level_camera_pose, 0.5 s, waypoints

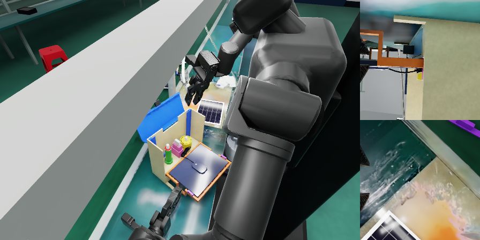R 62 625 788, -23 96 13, 87 15 47, 33. L -7 731 372, 45 3 89, -2 -100 5, 13. Camera 788, 0 69 73, 100 0 0
R515656447477596513587515547033 L498683343545503589498400505013

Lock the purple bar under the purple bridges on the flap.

R516657448478596513587514547032 L498683343545503589498400505014
